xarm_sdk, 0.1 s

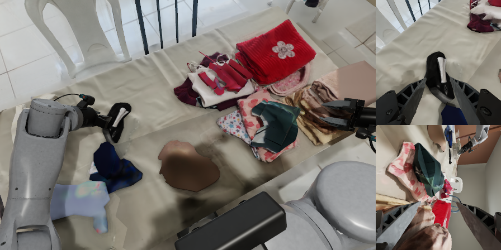R 180 -523 182, 72 54 -42, 35 25 91, 74. L 545 159 103, 32 -39 -86, -77 -63 1, 50. Camera 103 31 824, 35 -18 -92, -45 -89 0
right.set_servo_cartesian([180.1, -523.0, 181.7, 115.1, -0.6, 126.6])
right.set_gripper_position(763)
left.set_servo_cartesian([545.0, 159.1, 103.4, 179.7, -30.2, -50.5])
left.set_gripper_position(513)

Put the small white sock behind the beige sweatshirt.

left.set_servo_cartesian([542.6, 146.3, 95.1, 179.7, -30.2, -52.6])
